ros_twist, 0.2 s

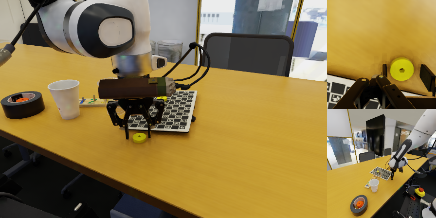R 420 -125 17, 0 -1 -100, -43 91 -1, 54. Camera -6 -369 332, 83 34 -44, 37 -93 -1

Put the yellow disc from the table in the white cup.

twist: {linear: {x: 0.000, y: 0.000, z: 0.000}, angular: {x: 0.00, y: 0.00, z: 0.00}}
gripper: {position: 0.054}
